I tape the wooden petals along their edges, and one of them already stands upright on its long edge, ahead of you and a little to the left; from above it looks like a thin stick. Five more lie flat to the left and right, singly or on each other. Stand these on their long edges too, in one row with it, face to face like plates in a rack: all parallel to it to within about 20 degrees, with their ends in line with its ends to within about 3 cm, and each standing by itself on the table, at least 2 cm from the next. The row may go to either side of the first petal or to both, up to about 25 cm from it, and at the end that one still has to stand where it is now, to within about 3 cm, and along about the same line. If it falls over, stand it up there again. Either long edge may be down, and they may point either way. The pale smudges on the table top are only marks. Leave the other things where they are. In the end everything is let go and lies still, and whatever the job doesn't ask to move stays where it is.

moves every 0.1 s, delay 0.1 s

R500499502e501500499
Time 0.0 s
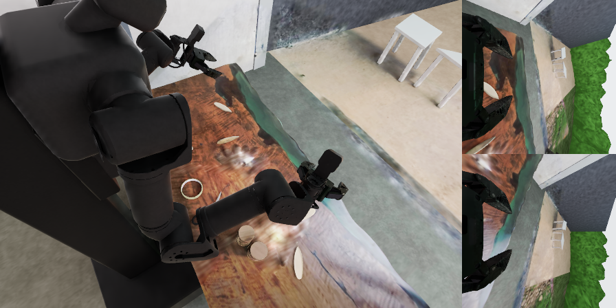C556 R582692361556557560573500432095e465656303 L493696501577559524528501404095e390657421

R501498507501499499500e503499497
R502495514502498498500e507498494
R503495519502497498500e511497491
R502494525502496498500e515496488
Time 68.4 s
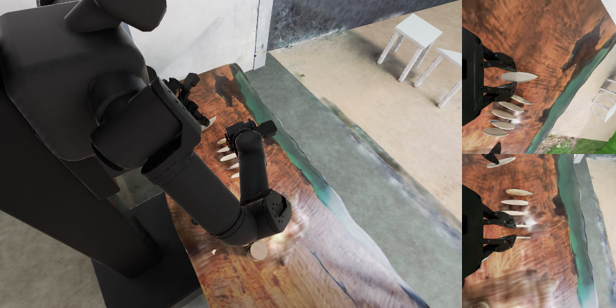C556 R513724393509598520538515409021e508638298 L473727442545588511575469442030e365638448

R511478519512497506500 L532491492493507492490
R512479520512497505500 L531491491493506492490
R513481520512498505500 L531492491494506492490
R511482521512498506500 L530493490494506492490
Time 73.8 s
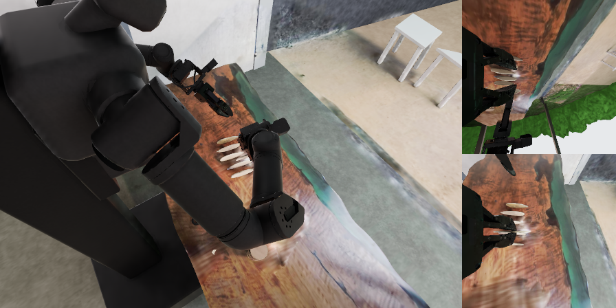C556 R518719396502595531539528412004e511635295 L500706436571561465535426443043e376636460

R499507464488503494497 L487495511
R498508465488503494497 L487494511
R498515469488503494497 L487494511
R497520476490503495497 L488494510e491492501
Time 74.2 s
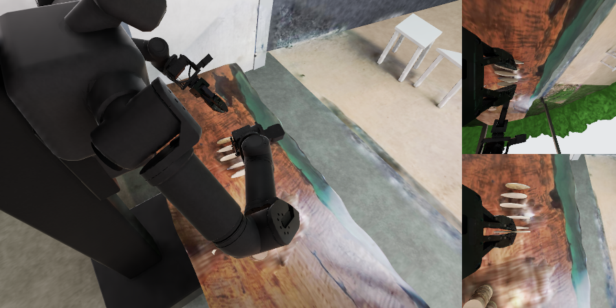C556 R519722382513598514537508407004e509635292 L495703440571561465535426443043e372631462

R496515487494502498497 L492497507e494496499
R497514495 L496499502
R500515499
R500515499
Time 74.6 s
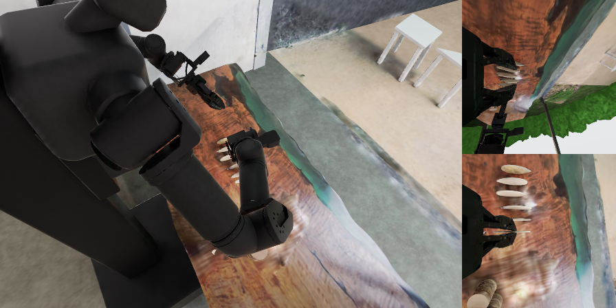C556 R518728378516599506535500406004e507637293 L492702442571561466536426442043e370629462

R499512499
R499509499
R499508499
R499508499
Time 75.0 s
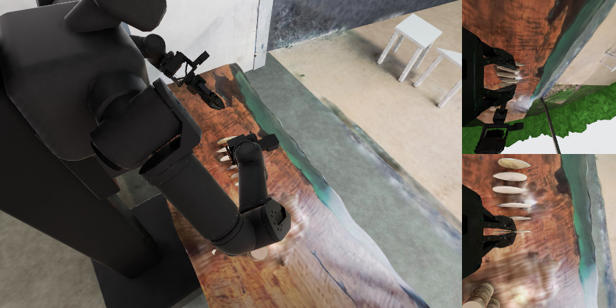C556 R518733378516599506535500406004e506638294 L492702442571561465536426442043e370629462

R500507499
R499507499
R500507500
R499504500
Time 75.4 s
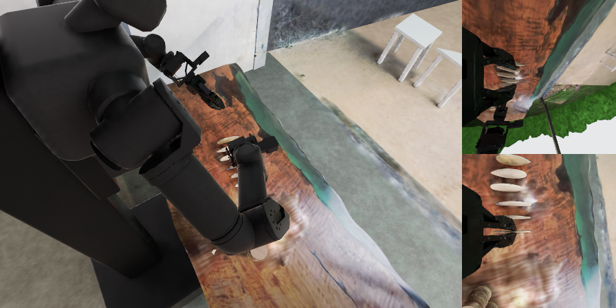C556 R518736377516599506535500406004e506639294 L492702442571561466536426442043e370629462

hold
hold
hold
R500500499500500500514
R500500499500500500514
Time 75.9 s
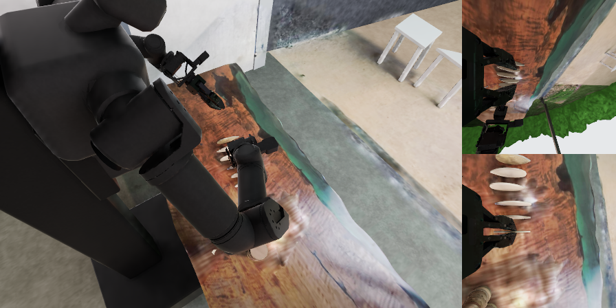C556 R518736378516599506535500406005e506639295 L492702442571561466536426442043e370629462

R500500499500500500511
R500500500500500500505
hold
hold
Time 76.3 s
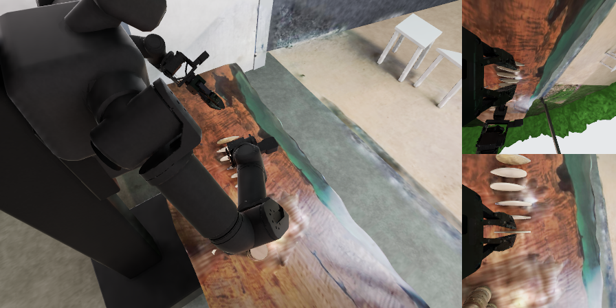C556 R518736378516599506535500406016e506639295 L492702442571561466536426442043e370629462

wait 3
R501492499
R501483500
R503475499
R504471498
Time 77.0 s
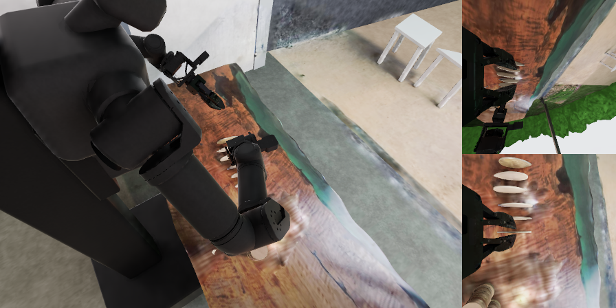C556 R517732377515599506535500406017e506638293 L492702442571561466536426442043e370629462

R506470495500500499509
R507470493500500499509
R508471491500500499507
R510472489
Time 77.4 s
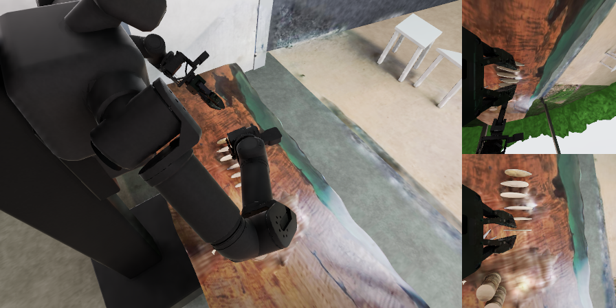C556 R518720375515599506535500406024e509634289 L492702442571561466536426442043e370629462

R510472489e513479487
R510471489e514478488
R508482493
R505494497
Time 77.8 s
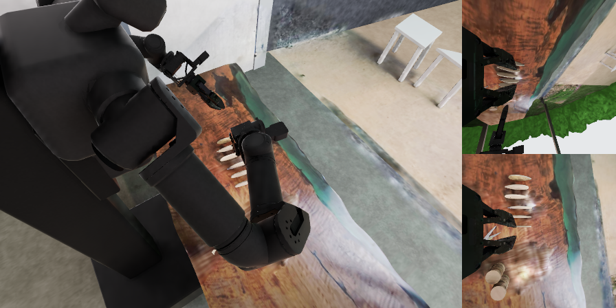C556 R521710372516599506535500406025e513628285 L492702442571561466536426442043e370629462

R501499499
hold
hold
hold
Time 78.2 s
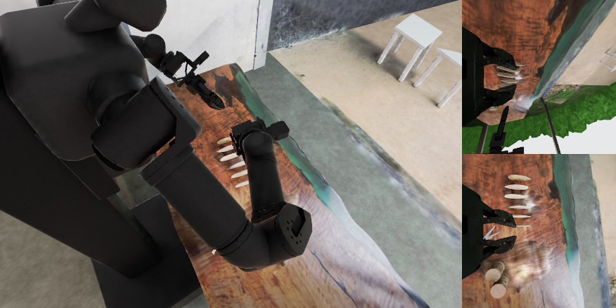C556 R521709371516599506535500406025e513627284 L492702442571561466536426442043e370629462

hold
hold
hold
hold
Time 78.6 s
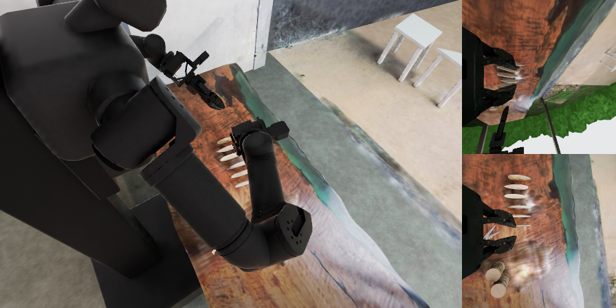C556 R521709371516599506535500406025e513627284 L492702442571561466536426442043e370629462

hold
hold
hold
hold
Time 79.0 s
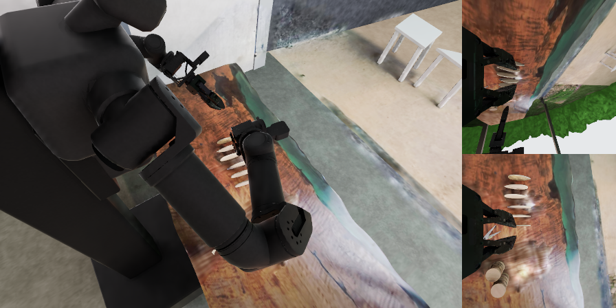C556 R521709371516599506535500406025e513627284 L492702442571561466536426442043e370629462

done
